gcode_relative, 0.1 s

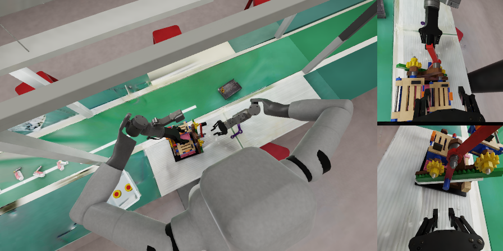R 282 -151 77, 5 83 -55, 98 7 21, 21. L 306 27 215, -31 -65 -69, -94 9 34, 57. Camera 129 95 1014, 26 -13 -96, -45 -89 0

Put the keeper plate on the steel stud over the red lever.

T1 G91 G1 X-0.2 Y-14.1 Z-0.9 A-4.1 B-3.8 C4.1 S19.8
T2 G91 G1 X-4.3 Y26.1 Z-2.5 A1.4 B-1.0 C1.4 S57.0
